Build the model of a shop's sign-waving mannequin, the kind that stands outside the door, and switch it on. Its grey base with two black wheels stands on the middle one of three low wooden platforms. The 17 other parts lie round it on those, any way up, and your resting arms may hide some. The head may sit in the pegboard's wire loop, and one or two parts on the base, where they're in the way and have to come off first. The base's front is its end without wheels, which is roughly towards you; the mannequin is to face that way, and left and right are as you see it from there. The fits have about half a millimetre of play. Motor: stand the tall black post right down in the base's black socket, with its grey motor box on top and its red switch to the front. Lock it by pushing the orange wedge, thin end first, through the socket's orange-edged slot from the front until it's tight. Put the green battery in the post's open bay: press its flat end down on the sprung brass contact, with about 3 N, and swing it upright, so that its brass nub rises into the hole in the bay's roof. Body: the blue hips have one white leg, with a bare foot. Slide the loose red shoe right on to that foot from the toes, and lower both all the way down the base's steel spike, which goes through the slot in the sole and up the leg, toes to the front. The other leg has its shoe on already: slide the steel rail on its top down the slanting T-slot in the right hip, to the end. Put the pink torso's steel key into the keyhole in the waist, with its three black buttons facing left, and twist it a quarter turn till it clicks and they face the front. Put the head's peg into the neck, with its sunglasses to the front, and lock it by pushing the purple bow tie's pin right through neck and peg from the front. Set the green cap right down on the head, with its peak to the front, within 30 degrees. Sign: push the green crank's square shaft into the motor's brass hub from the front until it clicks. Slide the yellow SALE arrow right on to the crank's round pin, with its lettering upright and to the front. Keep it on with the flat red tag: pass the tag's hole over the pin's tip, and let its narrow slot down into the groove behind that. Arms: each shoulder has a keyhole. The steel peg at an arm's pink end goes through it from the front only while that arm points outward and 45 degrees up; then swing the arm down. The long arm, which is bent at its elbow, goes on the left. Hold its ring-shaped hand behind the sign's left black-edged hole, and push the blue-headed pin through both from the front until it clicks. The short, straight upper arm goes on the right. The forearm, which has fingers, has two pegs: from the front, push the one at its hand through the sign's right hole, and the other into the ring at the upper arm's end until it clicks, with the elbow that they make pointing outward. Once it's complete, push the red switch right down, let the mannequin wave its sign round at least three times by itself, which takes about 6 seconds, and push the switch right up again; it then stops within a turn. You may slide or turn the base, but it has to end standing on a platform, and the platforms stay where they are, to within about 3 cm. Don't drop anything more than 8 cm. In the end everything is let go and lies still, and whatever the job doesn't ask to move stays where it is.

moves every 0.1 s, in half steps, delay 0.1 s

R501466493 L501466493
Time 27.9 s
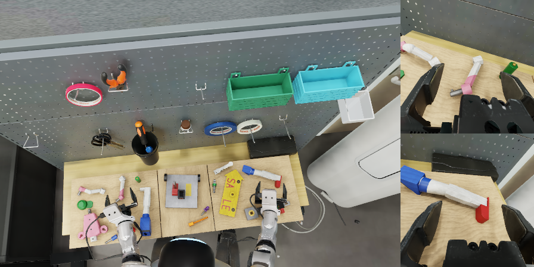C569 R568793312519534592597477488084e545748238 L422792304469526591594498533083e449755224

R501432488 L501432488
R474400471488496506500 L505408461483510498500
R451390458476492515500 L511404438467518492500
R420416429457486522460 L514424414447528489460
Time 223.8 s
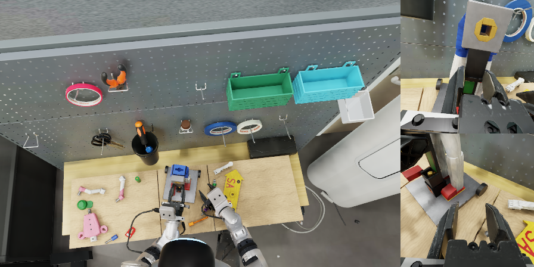C569 R502789306444542572579502561037e542750236 L480776310511494599599498489026e452756234

L500506500
L500506500
L500506500
L500506500
L500506500
L500506500
L500506500
L500504500
L500504500
L500504500
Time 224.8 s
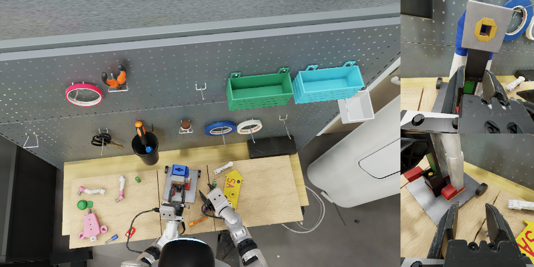C569 R502789306444542572579502561037e542750236 L480776310512494599599498488026e452756234

hold
L504504495500506500490
L506504490500512500490
L510504484500516500490
L511504486498512501490
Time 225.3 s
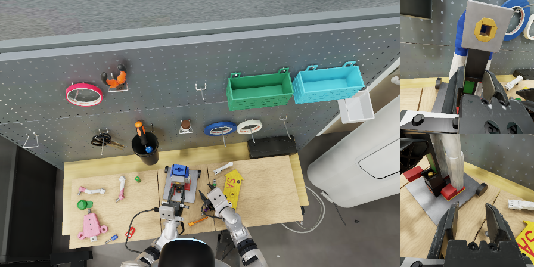C569 R502789306444542572579502561037e542750236 L480776310515494599599498484026e450756234

L514502484500518500490
L515502481499522498490
L516502483499520498490
L511502487497512499490
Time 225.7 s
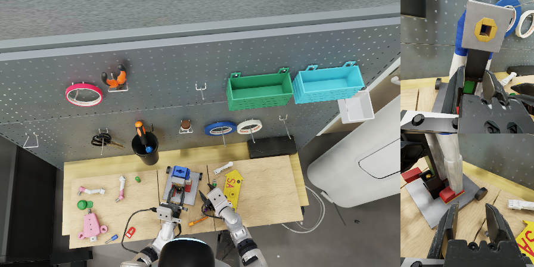C569 R502789306444542572579502561037e542750236 L481776308524494597597498476026e448755234

L509504491498506501490
L510502493
L508504494
L508502494
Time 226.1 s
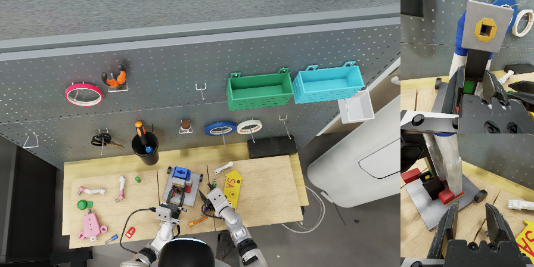C569 R502789306444542572579502561037e542750236 L481776308525494597597498475026e447755233

L510502493
L510502493
L510502493
L510502493
L508502494
L508502494
L508502494
L506502495
L506502495
L507502496
L507502496
L506502495
L507502496
L507502496
L506502495
L505502497500502500514
L504502498500502500512
L498502488500500500510
L486494487
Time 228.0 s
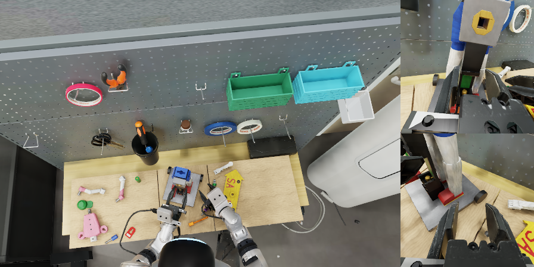C569 R502789306444542572579502561037e542750236 L482778305527497596596498473036e447755232

L488488490504496498500
L490484494506496499500
L490484494506496499500
L489488492506498499500
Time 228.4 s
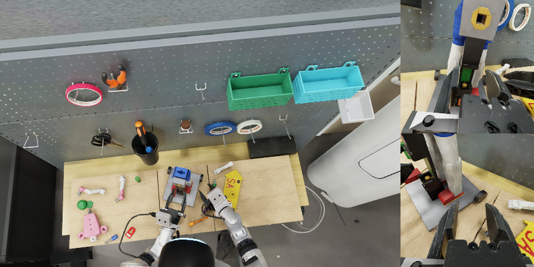C569 R502789306444542572579502561037e542750236 L481778302527498596596498473036e446755230

L489486492506498499500
L489488492506496499500
L489488492506496499500
L490488498505496497500
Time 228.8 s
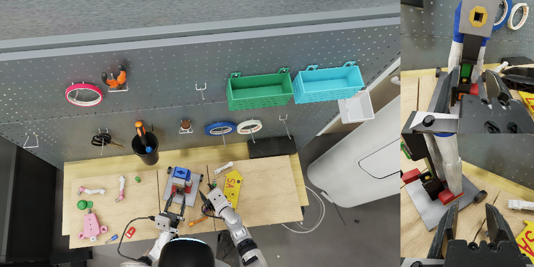C569 R502789306444542572579502561037e542750236 L480778299527497596596498473036e446754228

L493488504
L492488506
L493488508
L490490507
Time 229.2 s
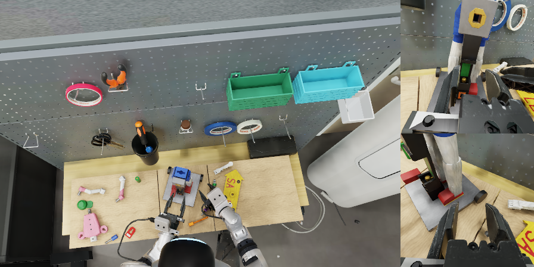C569 R502789306444542572579502561037e542750236 L481778299527497596596497473036e445754227

L491492509
L491492509
L490492507
L491492509
L491492509
L491492509
L491492509
L491492509
L499508485495514507500
L506524463486530512500
L510538441477548521500
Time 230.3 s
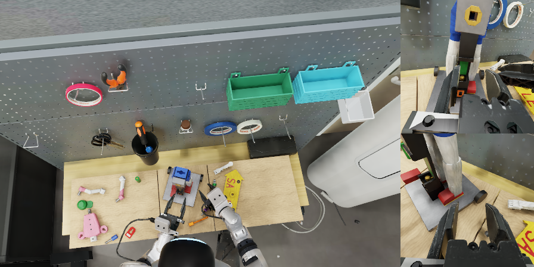C569 R502789306444542572579502561037e542750236 L481780295536502593593501464036e442753226

L509542435473556523500
L506546429471562526494
L507546427470564525494
L509548435468564525492
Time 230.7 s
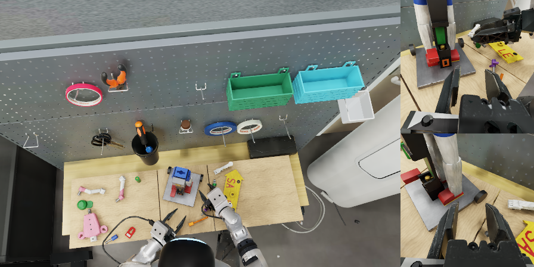C569 R502789306444542572579502561037e542750236 L484790280567527570571505430032e431747226

L509548444471564526495
L508538467478552523500
L504532482482540518500
L499516498491520509500
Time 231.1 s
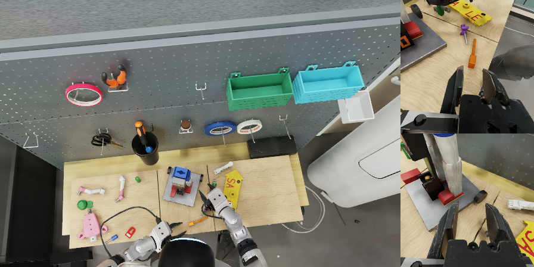C569 R502789306444542572579502561037e542750236 L486798270581546536541500409028e426744231

L494504510497504504500
L490500516
L490496521503494501500
L492494520504494500500
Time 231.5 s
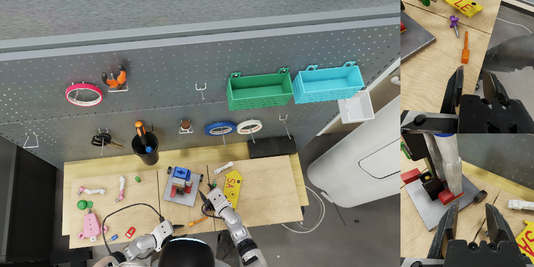C569 R502789306444542572579502561037e542750236 L487799269582548531537498407028e426744233

L492494520504496500500
L492494520504496500500
L493494522504496500500
L491494522505494502500
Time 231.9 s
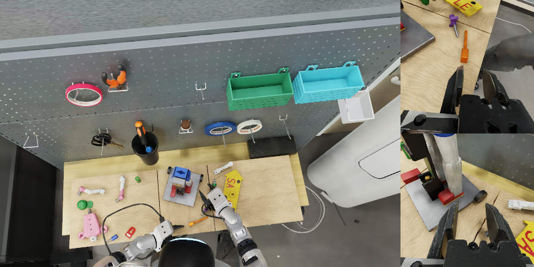C569 R502789306444542572579502561037e542750236 L487800268582549531537497407028e426744233

L491494522505494502500
L491492522506494499500
L493492522506494499500
L493492522506494499500
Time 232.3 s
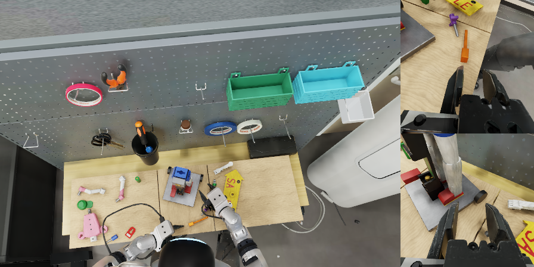C569 R502789306444542572579502561037e542750236 L487800268582549531537497407028e426744233

L491494522504494500500
L493494522504494500500
L493494522504494500500
L493494522504494500500
L493492522506494499500
L493492522506494499500
